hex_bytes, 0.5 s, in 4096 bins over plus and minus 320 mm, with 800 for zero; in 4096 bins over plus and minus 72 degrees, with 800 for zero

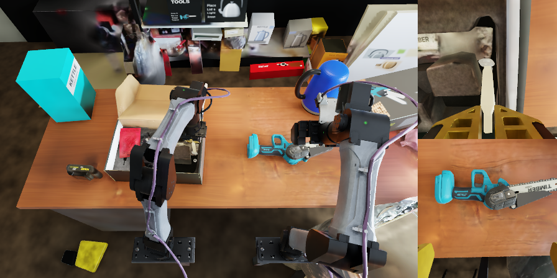R 292 618 358, 0 89 45, 100 2 -2, 93. L -75 780 440, -1 100 1, 99 2 -11, 6. Camera 923, -2 87 49, 100 2 0

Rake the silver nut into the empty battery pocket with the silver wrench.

8008008008008008000008007F87FC7FF8037FEFFF
